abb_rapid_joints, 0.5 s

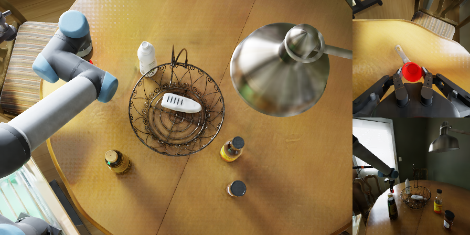R joints -186 -63 105 -127 -85 -134, 574 92 54, -7 10 -99, 80 61 0, 53. Camera 255 -371 1282, 22 9 -97, 39 -92 0
MoveAbsJ [-186.5,-63.4,105.5,-127.4,-85.0,-133.9], vmax, fine, tool0;
g_MoveTo 53.5;

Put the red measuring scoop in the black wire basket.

MoveAbsJ [-187.9,-64.8,105.9,-126.8,-84.9,-132.2], vmax, fine, tool0;
g_MoveTo 13.5;
